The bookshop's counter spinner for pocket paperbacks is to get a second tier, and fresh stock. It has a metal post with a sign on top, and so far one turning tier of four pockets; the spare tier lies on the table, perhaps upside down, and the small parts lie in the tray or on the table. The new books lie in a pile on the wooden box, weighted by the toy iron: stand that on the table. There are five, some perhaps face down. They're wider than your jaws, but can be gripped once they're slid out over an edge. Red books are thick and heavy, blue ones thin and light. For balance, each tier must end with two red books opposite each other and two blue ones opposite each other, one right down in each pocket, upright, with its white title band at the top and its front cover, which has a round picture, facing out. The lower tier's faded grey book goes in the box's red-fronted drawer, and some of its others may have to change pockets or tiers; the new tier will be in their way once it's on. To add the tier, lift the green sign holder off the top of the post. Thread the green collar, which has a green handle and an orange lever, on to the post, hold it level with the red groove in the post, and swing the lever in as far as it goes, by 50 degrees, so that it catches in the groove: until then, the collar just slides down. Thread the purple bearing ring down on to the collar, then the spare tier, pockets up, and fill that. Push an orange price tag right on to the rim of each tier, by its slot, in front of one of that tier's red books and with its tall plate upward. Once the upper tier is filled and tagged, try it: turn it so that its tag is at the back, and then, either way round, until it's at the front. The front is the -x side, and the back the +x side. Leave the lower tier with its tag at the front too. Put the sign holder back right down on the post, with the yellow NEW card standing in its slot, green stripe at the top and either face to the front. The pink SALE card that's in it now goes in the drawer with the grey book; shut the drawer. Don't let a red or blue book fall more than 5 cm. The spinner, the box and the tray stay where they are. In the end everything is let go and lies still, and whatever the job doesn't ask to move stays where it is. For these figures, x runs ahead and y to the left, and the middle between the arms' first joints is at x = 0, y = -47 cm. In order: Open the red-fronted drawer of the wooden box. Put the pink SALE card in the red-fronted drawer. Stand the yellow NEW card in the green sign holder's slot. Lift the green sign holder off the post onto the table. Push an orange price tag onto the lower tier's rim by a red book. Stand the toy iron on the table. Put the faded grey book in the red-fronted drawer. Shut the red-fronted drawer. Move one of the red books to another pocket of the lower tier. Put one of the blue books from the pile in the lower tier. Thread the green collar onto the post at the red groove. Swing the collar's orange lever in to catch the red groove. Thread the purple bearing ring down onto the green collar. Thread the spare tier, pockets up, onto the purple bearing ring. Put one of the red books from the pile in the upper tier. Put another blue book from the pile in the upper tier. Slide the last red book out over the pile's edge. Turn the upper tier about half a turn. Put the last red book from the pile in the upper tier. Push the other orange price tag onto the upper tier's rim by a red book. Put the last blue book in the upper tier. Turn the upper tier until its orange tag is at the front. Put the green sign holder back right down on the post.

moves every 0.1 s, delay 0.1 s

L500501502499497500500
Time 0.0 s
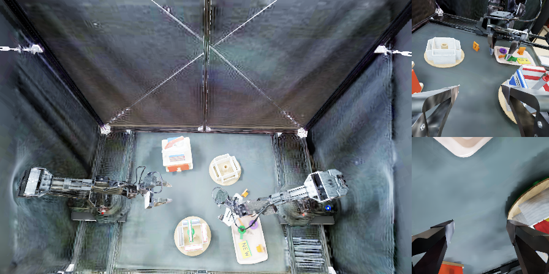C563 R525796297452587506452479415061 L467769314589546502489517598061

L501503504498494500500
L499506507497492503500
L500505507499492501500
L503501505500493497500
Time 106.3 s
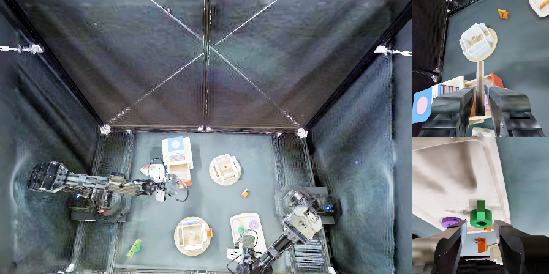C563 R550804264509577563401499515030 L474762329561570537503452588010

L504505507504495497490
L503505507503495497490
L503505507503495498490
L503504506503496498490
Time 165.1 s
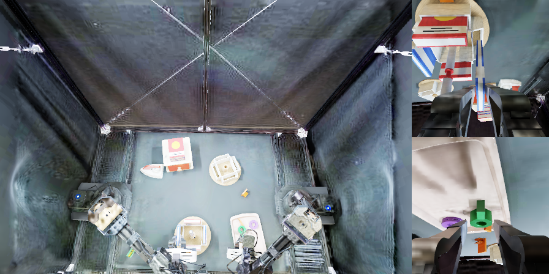C563 R550804264509577563401499515030 L477769268495580559600507499011

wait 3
L499501500500501498490
L498502499500503496490
L499504499500502497490
L500506500
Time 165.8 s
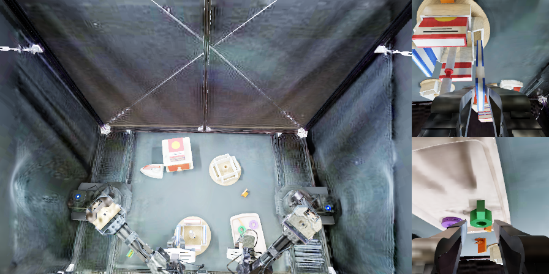C563 R550804264509577563401499515030 L476770267498581559600504498011

L501507501
L501508502
L501510502
L501507502
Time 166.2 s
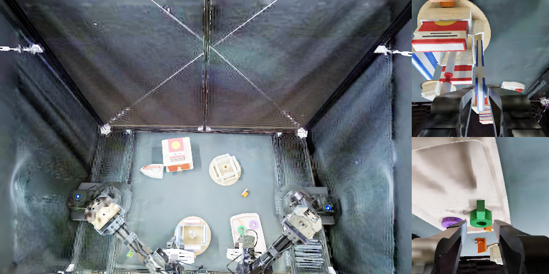C563 R550804264509577563401499515030 L476772267499581559600503497011

L501507502
L501508502
L502507500
L503506499500500500490
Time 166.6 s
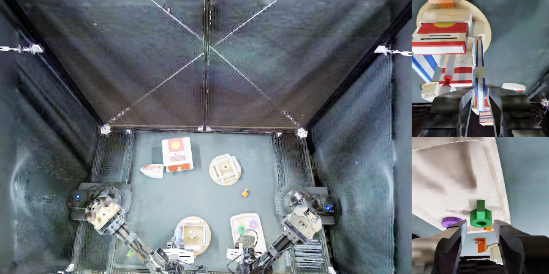C563 R550804264509577563401499515030 L476773267500581559600503497011

L503506497
L502506496
L501505498
L502506499
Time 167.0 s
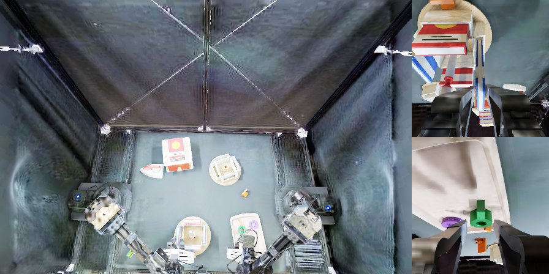C563 R550804264509577563401499515030 L476774267500581558600502497011

L502507500
L502507501499500501490
L502509503497500502490
L500510504496500502490
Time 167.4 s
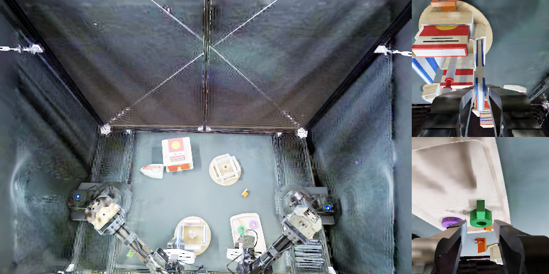C563 R550804264509577563401499515030 L477775266501582557600502496011

L501508507495499501490
L502507508494499501490
L502505507495499501490
L502506507495500501490
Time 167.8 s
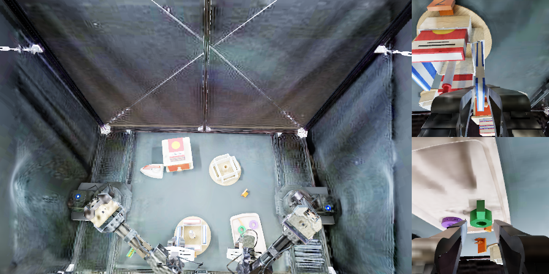C563 R550804264509577563401499515030 L476777267500585552600503497011

L501507507495500501490
L501507506496500501490
L501507507495500501490
L502508506493500500490
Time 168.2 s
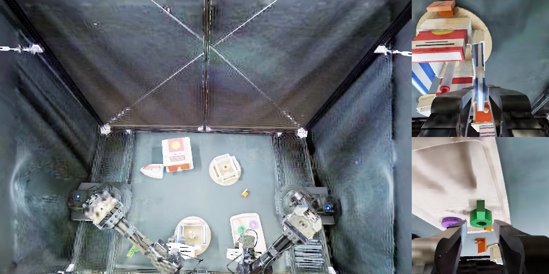C563 R550804264509577563401499515030 L476779269499588547600503496011

L502506505495500500490
L502504504
L501502503
L501502503
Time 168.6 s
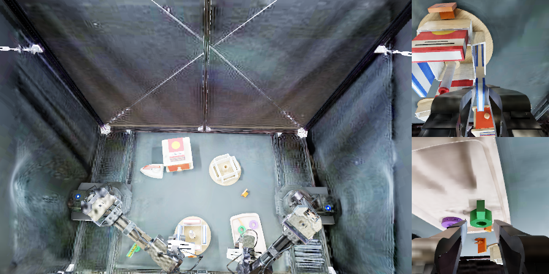C563 R550804264509577563401499515030 L477780270500590543600502496011

L501501503
L501502502
L501502502
L501502502
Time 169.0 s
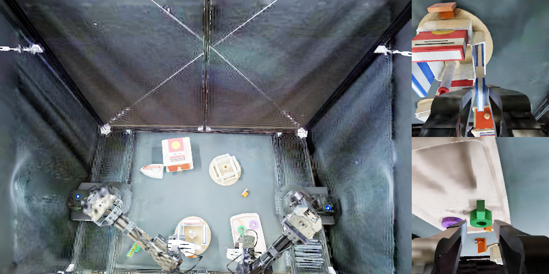C563 R550804264509577563401499515030 L477780270500590543600502496011

hold
hold
hold
L499506500
L499511500
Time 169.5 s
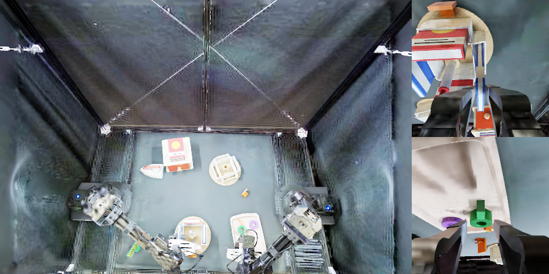C563 R550804264509577563401499515030 L477781270500590543600502496011

L499513500501499501490
L498511500
L499510500
L499511500
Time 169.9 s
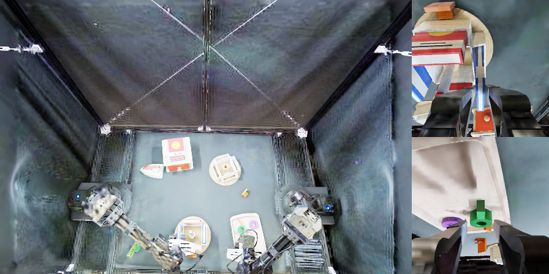C563 R550804264509577563401499515030 L477783270499590543600502496011

L499513500
L499511500
L500510500
L501509499500500500490
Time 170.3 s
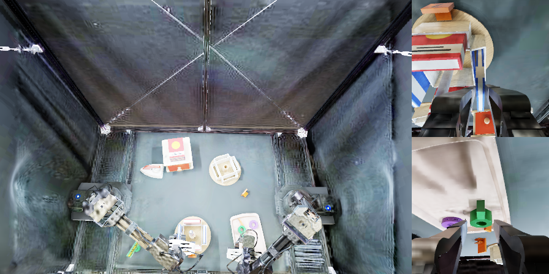C563 R550804264509577563401499515030 L477786270499590543600503496011

L500508499
L500506500
L499504500501499501515
L499504500501499501515
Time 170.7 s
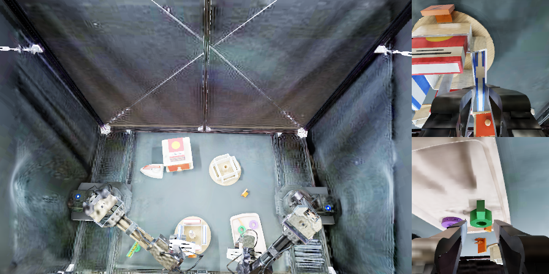C563 R550804264509577563401499515030 L477787270500591542600502496011

L499504500501499501512
L500504500
L500503500
hold
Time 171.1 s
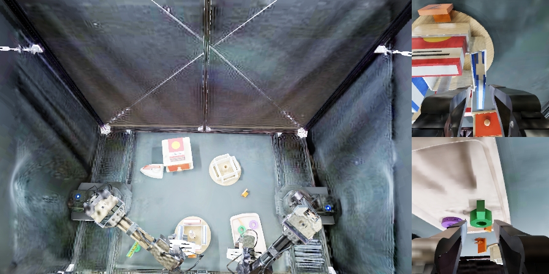C563 R550804264509577563401499515030 L477788270499590543600503496024

hold
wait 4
R500506505
R500511508500499499500
R501511509
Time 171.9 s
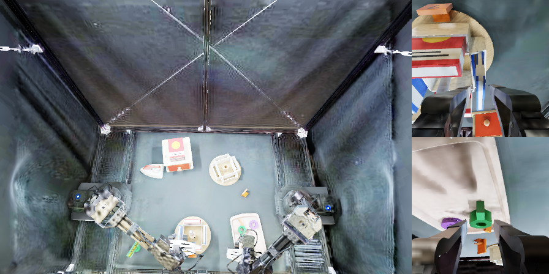C563 R550804264508578562401499514030 L476788270499590543600503497024

R501511510
R502511510
R502512510
R502512510
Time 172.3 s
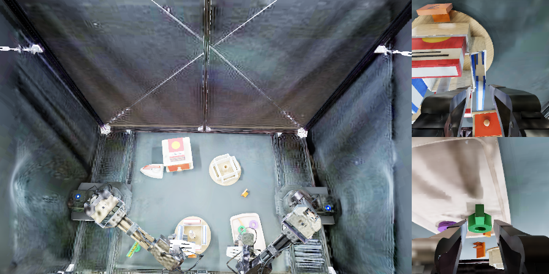C563 R550807266508578562401499514030 L476788270499590543600503497024

R502509509
R502509508
R502509508
R502509508
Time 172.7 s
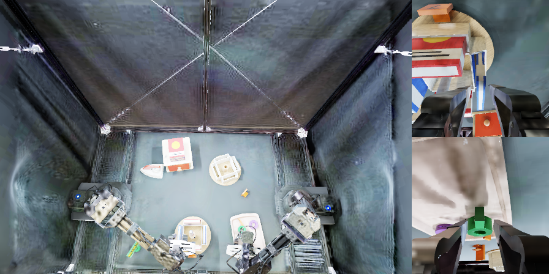C563 R550809268508578562401500513030 L477788270499590543600503497024

R502507507
R502505505
R502505505
R501504504
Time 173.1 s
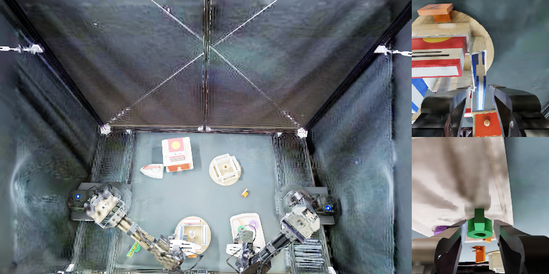C563 R550810269508578562401499513030 L477788270499590543600503497024

R501504504501501499470
R501503503501501499470
R501502503501501499484
R501502502501500500489
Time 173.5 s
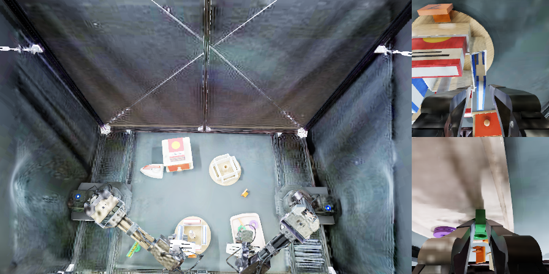C563 R550810269508578562401500514011 L477788270499590543600503497024

R501502502500501499489
R501502502500500499489
R501502501
R501502501
R501502501
R501502501
R501502501
R501502501
R501502501
R501502502
R501490501 L500488494
R500478500 L500477489
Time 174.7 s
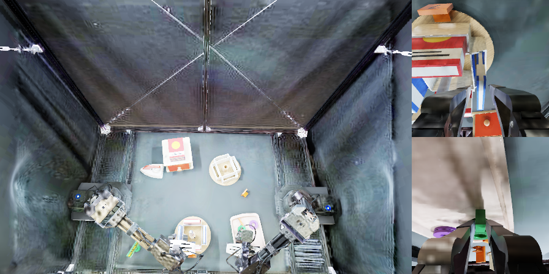C563 R550810270509577563401500514012 L477787270499590543600503497024

R496461499499494501490 L500464490498501497500
R491450497498487502490 L499458492497501495500
R484444495499481502490 L495454497493501488476
R479442494499479502490 L491454501489501483476
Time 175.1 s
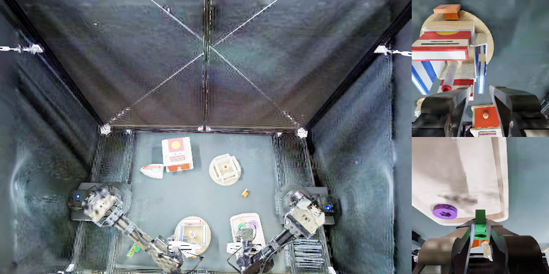C563 R549800271505577564400501505012 L477777269501591541600499498018

R476446492499480502490 L485463506489500482489
R475451492498482503490 L481474510491500484500
R477458493498484503490 L481483510493501487500
R476458493498485503490 L479489511493501487500
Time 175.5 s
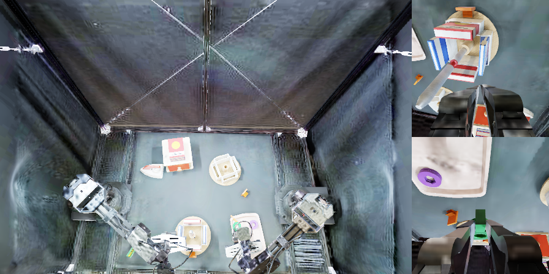C563 R542784271491577564402503482012 L473764271520593530598479501000

R474457494498485503490 L477493512492501487500
R475459494498486503490 L478495512493501487500
R473459496498486503490 L477498513493500487500
R471458496498485503490 L476501513493500487500
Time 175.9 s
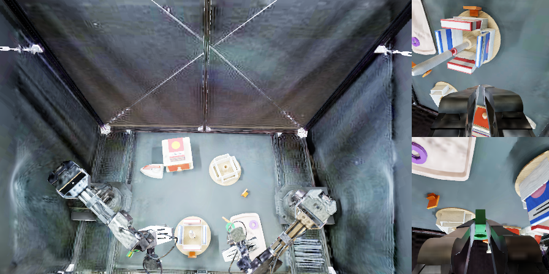C563 R535774269480577561407504465012 L466760275535591521593463505000

R472459497497486504490 L477503513493501488500
R471459496497486504490 L477501513493501488500
R469458496497485504490 L477499513493501487500
R471459496497486505490 L479499512494501488500
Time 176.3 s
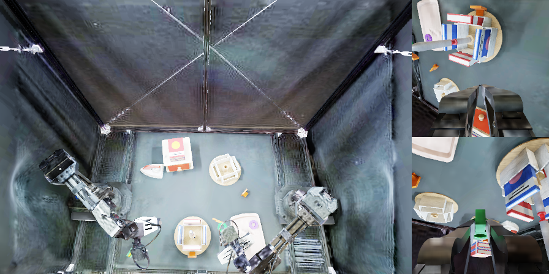C563 R526764269470578556414505448012 L458759281549586513585449511000

R469459496497485505490 L487503506498501493500
R468457496498484505490 L495505502
R469460496498485505490 L499507500
R467462497498486504490 L499507500
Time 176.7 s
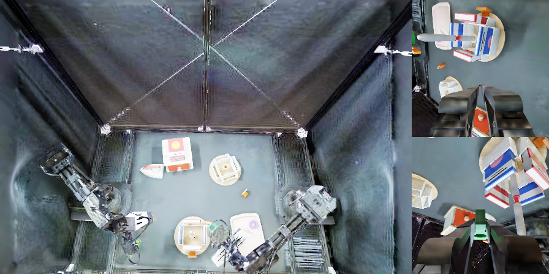C563 R517754268461578549425504434012 L454757283557582509580442514000

R468466497498487504490 L499507499
R470471496497488504490 L500507499
R476477496498491503490 L500505498
R480486495498491503490 L500503499
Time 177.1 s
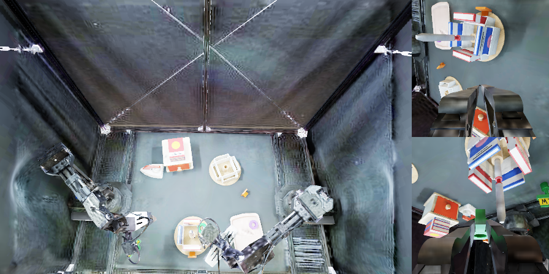C563 R507746268453578542436503423012 L453758283557582509581442513000

R483493496498492503490 L500502500
R484496496498492503490
R486496497498493503490
R489496496499494503490
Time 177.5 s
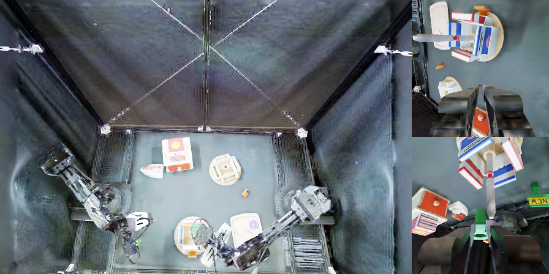C563 R503746268450578538442502419012 L453759283557582509581443512000

R490497497499495503490
R491498498499495502490
R491499498499494502490
R493497498500495502490
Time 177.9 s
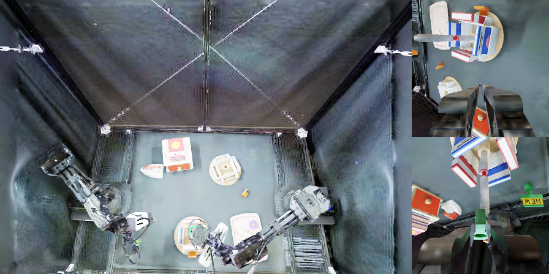C563 R499747267447578534447501415012 L453759283557582510581443512000

R495495498500497502490
R497494498
R498494497
R498493497
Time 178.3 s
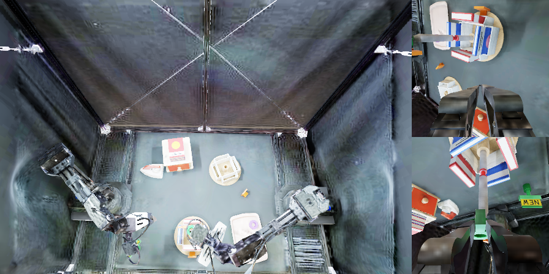C563 R498748267446578533449501414012 L453759283557582510581443512000

R498493497
R498493498
R498494499
R499494498
R499495499
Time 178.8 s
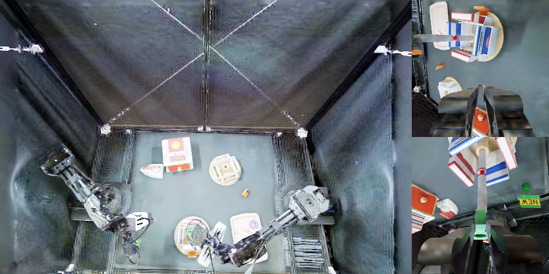C563 R498747267446577532450501414012 L453759283557582510581443512000

R500495499
R500497500
R500497499
R500498499
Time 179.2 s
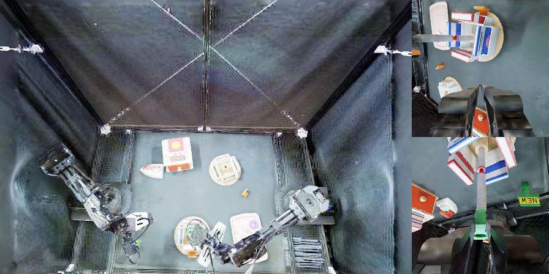C563 R498747267445577532450501414012 L453759283557582510581443512000

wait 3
R501500501
R502501501500499501490
R502502501500498502490
R503505501500497501490
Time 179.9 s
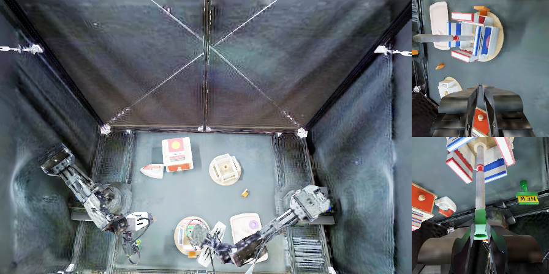C563 R497746267444576531451499413012 L453759283557582509581443512000

R502506500
R502507501
R502508502
R502509502
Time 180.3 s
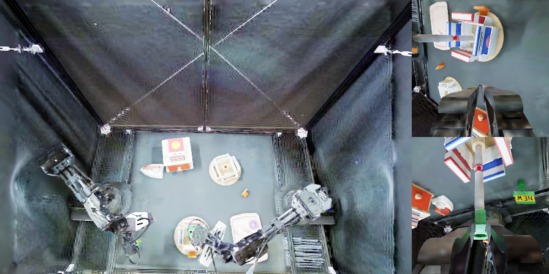C563 R497746267442576530453498412012 L453759283557582509581443512000

R502510501
R502511501
R502513501
R502513501
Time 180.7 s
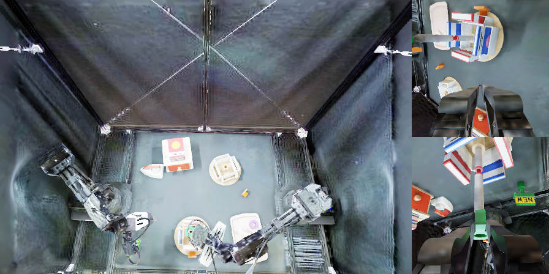C563 R497748267442576530453498412012 L453759283557582509581443512000

R502512502
R502512502
R502512501
R501509501
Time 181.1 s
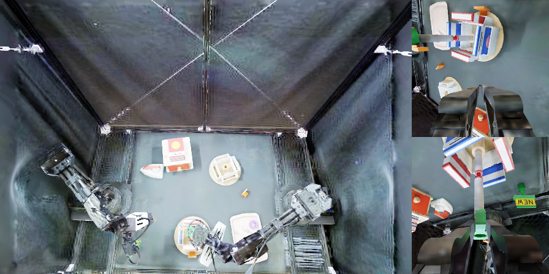C563 R497751267442576530453498412012 L453759283557582509581443512000

R501508501
R502507501
R502507501
R502507501
R502507502
R501506502
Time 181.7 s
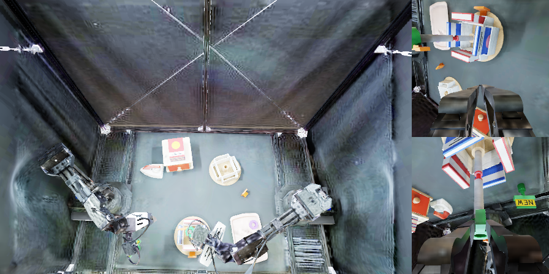C563 R497751267442576530453498412012 L453759283557582509581443512000

R501505501
R500504500
R500503499
R500502500
